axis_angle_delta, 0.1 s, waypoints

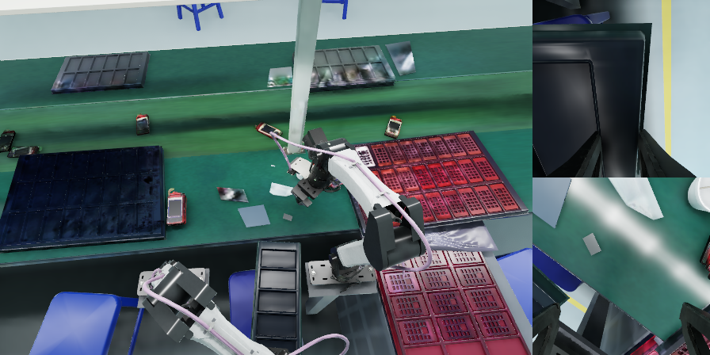R 224 -178 153, 8 13 -99, 68 -74 -4, 90. L -241 -35 43, 0 -1 -100, -99 11 0, 26. Camera -197 -23 938, 53 -2 -85, -6 -100 -1

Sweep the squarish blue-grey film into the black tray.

right position: -1.4 3.3 -4.8; rotation: -0.14 0.39 0.91 14.0
left position: -0.4 0.0 -8.1; rotation: 0.62 0.18 -0.76 0.7; gripper: 0.0
